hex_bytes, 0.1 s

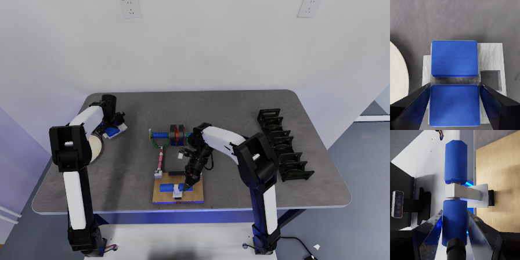R -39 702 307, -47 61 -63, -2 71 70, 28. L -439 750 648, -35 87 35, 72 1 70, 62. Camera 815, 0 76 64, 100 0 0

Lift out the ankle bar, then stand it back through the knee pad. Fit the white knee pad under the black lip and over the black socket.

8187D37D08007F7807FFF78E7EA78C7AC7F987AC37
